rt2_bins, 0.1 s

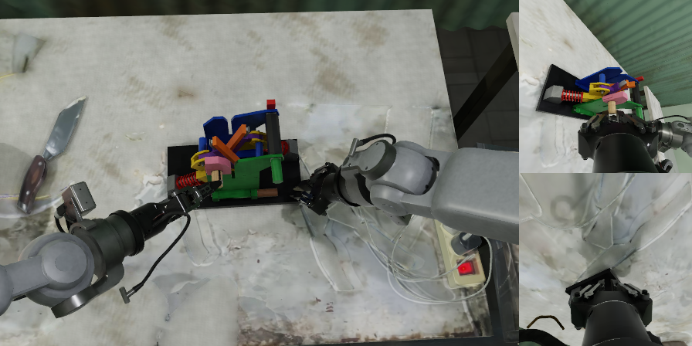R 444 -90 22, 25 45 -86, -87 49 0, 13. L 424 52 141, 54 -68 -49, 2 -58 82, 16. Camera 119 -7 996, 35 -2 -94, -5 -100 0

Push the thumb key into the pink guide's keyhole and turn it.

0 128 128 128 128 128 128 219 127 129 128 117 128 129 255
